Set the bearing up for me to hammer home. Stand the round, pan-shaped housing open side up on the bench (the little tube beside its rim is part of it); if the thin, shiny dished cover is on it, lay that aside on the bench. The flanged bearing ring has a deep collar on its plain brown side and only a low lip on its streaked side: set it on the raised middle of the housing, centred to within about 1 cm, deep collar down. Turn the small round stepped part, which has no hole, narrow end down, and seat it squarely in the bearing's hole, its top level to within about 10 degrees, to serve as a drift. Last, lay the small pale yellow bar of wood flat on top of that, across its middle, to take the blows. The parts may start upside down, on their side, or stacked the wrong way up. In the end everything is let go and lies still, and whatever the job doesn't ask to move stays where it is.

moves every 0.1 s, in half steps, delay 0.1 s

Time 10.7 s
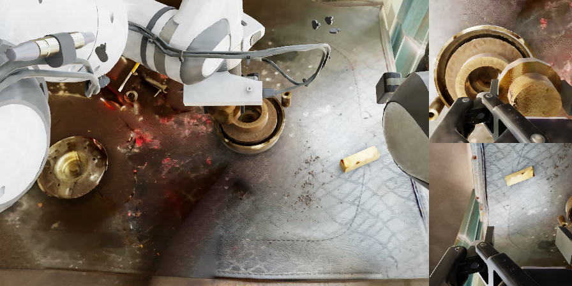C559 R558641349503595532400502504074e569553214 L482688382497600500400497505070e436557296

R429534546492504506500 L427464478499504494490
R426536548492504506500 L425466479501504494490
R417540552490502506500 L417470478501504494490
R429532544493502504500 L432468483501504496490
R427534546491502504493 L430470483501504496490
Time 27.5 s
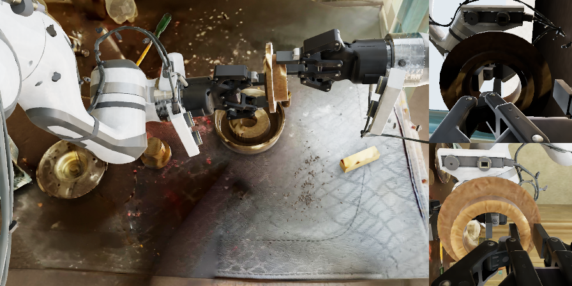C559 R511644376400500506500400500025e593559288 L513663376599489494511599499065e418572317

L510516502500500508500
L508516502500500508500
L508516502500500508460
L508516502500500508460
L508516500500500508460
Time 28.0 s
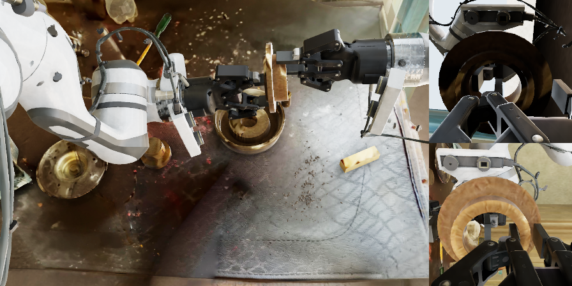C559 R511644376400500506500400500025e593559288 L513663377599488495512599499053e418573317

L508516500500500508460
L508514500500500508460
L506508499501500506466
L506508499501500506469
L506508499501500504469
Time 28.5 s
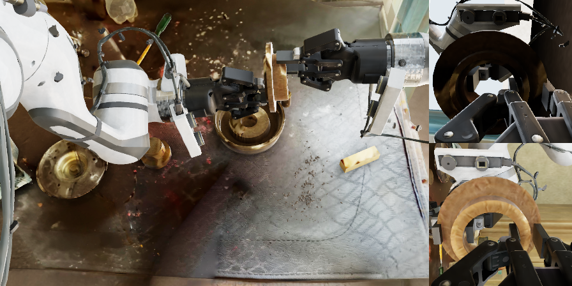C559 R511644376400500506500400500024e593559288 L513664377599490495510599500032e418573317

L506508499501500506469
L506508499
L506508499
L506508499
L506508499
L504506499
R496502499 L502502499
R494504499 L500496500
R494506499 L500492500
